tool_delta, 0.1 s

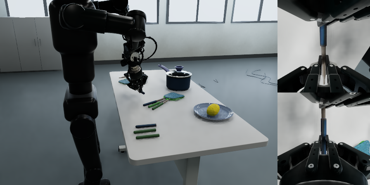R 7 456 1282, 18 89 42, 81 -37 45, 12. L -31 451 1353, -3 100 6, -87 0 -49, 11. Camera 509, 0 35 94, 100 0 0

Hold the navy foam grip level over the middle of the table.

R500500500500500500488 L500500500500500500514
